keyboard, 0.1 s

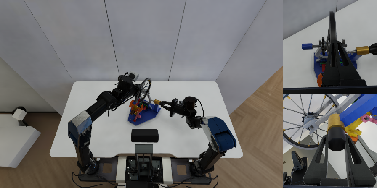R 129 797 473, -80 29 52, -9 80 -59, 24. L -19 649 508, 49 47 73, 84 -1 -55, 0. Camera 951, -1 82 57, 100 1 0

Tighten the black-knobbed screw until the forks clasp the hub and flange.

R> r1 k1 e1 j1 x24 L> a2 s3
